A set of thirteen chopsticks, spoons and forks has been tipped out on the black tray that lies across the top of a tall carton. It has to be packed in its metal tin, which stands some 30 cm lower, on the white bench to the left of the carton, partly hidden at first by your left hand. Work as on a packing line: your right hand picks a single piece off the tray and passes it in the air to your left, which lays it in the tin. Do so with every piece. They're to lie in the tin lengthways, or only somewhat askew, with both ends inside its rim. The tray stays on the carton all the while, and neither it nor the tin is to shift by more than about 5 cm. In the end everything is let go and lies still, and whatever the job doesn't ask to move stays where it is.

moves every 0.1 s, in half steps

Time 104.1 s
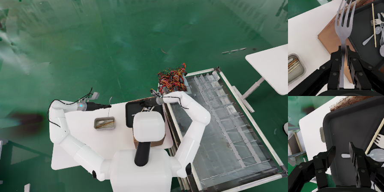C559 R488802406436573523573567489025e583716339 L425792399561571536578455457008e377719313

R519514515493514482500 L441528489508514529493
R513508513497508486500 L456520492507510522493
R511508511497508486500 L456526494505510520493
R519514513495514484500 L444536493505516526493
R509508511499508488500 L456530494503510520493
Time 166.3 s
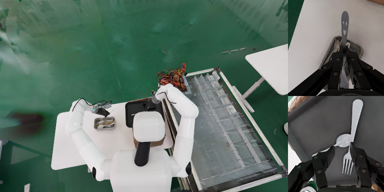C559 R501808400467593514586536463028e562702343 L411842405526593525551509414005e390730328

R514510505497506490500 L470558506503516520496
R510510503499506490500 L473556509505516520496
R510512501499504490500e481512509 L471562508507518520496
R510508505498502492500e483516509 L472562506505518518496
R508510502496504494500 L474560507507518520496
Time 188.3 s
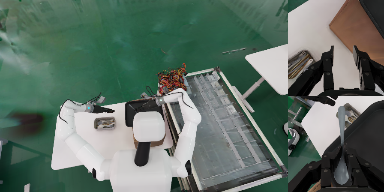C559 R476798391418558498540558571003e576734344 L427816401555578530579463451034e381728319

R486478497475518521497 L551448491488482469500
R484476497475518523497 L550446493488482469500
R486480495475518523497 L547450491486482469500
R486480497475518521497 L549450489484486469500
R484478497475518521497 L549452489484486469500
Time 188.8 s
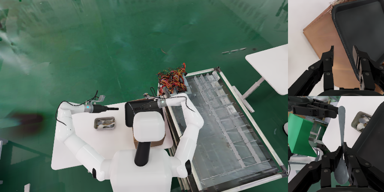C559 R472793390409542501537580548003e582743340 L439802399570565531572437470034e380729317

R484478497475518523497 L555450491484486469500
R486480497475518523497 L551450489484488469500
R486480497475518521497 L549450491484490467500
R492486500485512511497 L530472494489494479500
R500494502496504504497 L528476494491496485500
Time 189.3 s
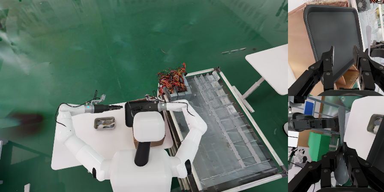C559 R469789389405529507530591528003e588750335 L450792397581551530557419486034e379732317

R500496502 L534468494489496481500
R498496500 L530468496489494481500
R496496498 L520482495493496488500
R496494498 L516484497497498490500
R496494498 L514486499494496492500
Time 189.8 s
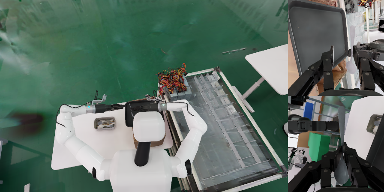C559 R469789390405529507530591528003e588750335 L456787395585543530547412495034e378733316

R496494500 L516484497494496492500
R498494500 L512484499496498492500
R498494500 L510488499496498494500
R498494500 L512490497496498494500
R498494500 L512486499496498494500
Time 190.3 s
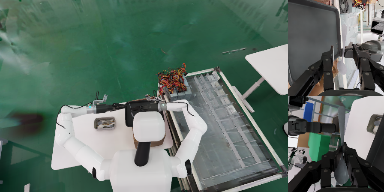C559 R469789390405529507530591528003e588750335 L459784395587539530542409499034e377734314

R498494500 L508490500496498494500
R498496500 L506494500
Le498494498
Le498492498
L502496502
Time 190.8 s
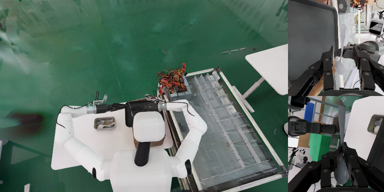C559 R469789390404528507529592528003e588750335 L459783395587538530540408501034e377734314

hold
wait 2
L520506507
L539516512
L543520510502500500500
L535518512
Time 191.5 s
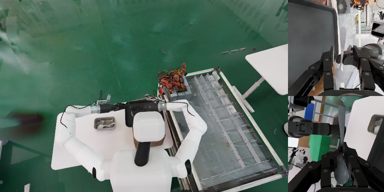C559 R469789390404528507529592528003e588750335 L466786397587538531540408500034e378735314

L524512509
L520508507
L512502503500502500467
L506500502500500500467
L502498500500500500479
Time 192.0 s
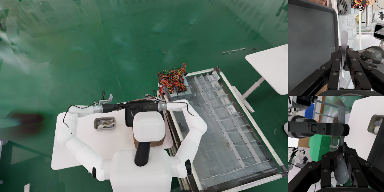C559 R469789390404528507529592528003e588750335 L469787398587538531540408499007e378735315

L500498500500500500494
L500498500498500500494
L500500500498500500494
R500502500500500500516
R500502500500500500516
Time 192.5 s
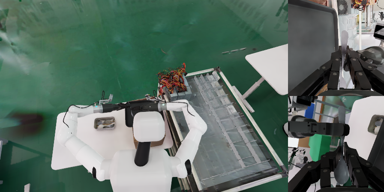C559 R469788390404528507529592528010e588750335 L469787398587538531540408500007e379735316

R516494499500500500513 L490504499
R530488498 L478506497
R548480501 L460514496506504508494
R556476501 L448518495511510517494
R554478501 L438524497513512525494
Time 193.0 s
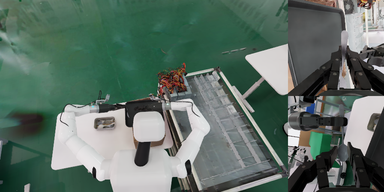C559 R478785388404528506529592528018e591747333 L460791398585544529548412493007e380734317

R548480501 L436526495514510531494
R530488502 L460516496509506521494
R524490503500502500540 L456518498511506521494
R526488499500500500540 L442530495514512529494
R520492501500500500540 L458518500511506519494
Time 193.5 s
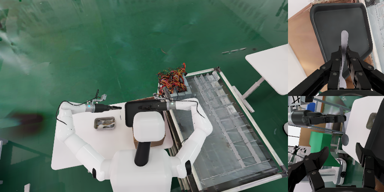C559 R485781388404528506529592528055e594745332 L447796397576559529565427479007e380728318

R508496502502500500540 L462522498509508521494
R502498500500500500536 L446532495512514529494
R502500502500502500523 L438536499514516533494
R502500502500502500509 L440540495512516533494
L442542497512520533494
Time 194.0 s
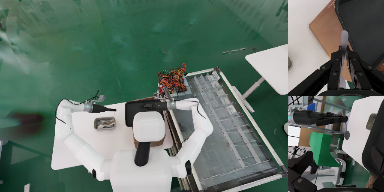C559 R485781388404528507529591528096e595745331 L433805396562574527577449462007e381724318

L444542497510520533494
L450548495508522531494
L450550497510524531494
L452556497506524530494
L456558498506526530494
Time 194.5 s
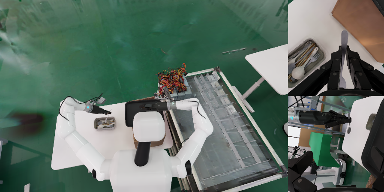C559 R486781388404528507529591528096e595745331 L420818395545587523577475442007e384722322

L464562498504526528494
L466568496502528528494
L480542497501516516494
L486544499501516514494
L478560499501524520494
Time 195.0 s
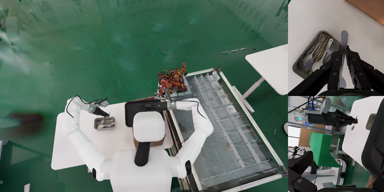C559 R486781388404528507529591528096e595745331 L413831395531593517567491426007e388724326

L486548495499518516494
L488546499499516516494
L482562499501524520494
L490552495499520516494
L488552497499518514494
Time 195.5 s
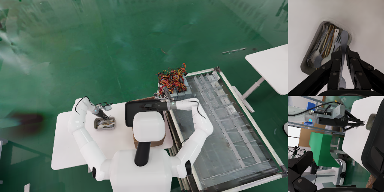C559 R486781388404528507529591528096e595745331 L410844395520597513554500416007e393728331

L486562501501524518494
L486556495499518516494
L490554497499520516494
L488564499501524520494
L492556496499520516494
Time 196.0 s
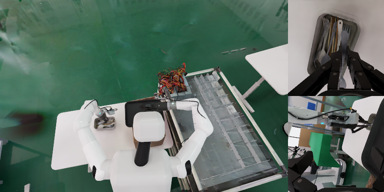C559 R486781388404528507529591528096e595745331 L406859394507599510536507407007e398734335

L492556500501520516494
L488566503505522520494
L496556496501520516494
L496552498503518514494
L496560504507518516494
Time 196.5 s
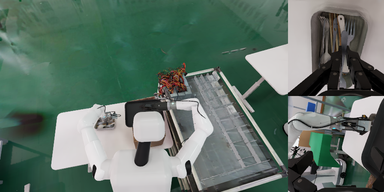C559 R486781388404528507529591528096e595745331 L404873395494599514519515403007e403740336

L498564494501512510494
L502556498
L500544502
L506540498
L504528500
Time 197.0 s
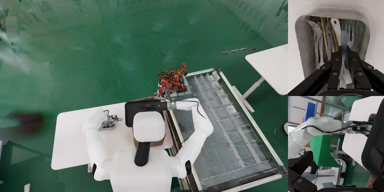C559 R486781388404528507529591528096e595745331 L404886394491599514515515402007e407749337

L504522500
L502512502500500500516
L504506500500500500516
L504486500500500498512e484490495
L502468498
